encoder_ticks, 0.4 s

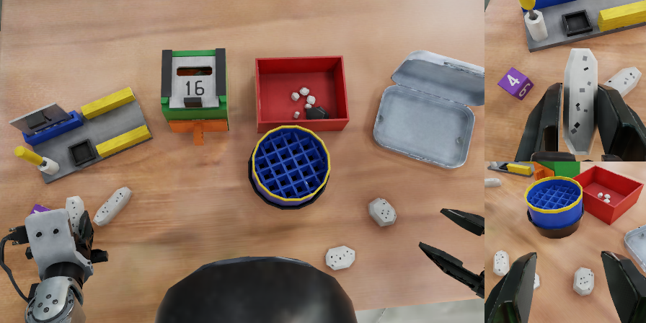R joints 45 -49 -44 -23 53 3 69, 147 -237 157, 59 70 -40, 73 -67 -9, 49. L joints 14 17 37 -58 -29 73 -6, 197 266 60, 77 14 -62, 13 -99 -6, 24. Camera 113 16 689, 25 -1 -97, -4 -100 0
2558,1494,1546,1785,2646,2078,2833,49,2211,2238,2467,1383,1717,2879,1984,24

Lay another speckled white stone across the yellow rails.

2558,1494,1546,1785,2646,2078,2833,50,2079,2160,2455,1383,1686,2940,2151,0
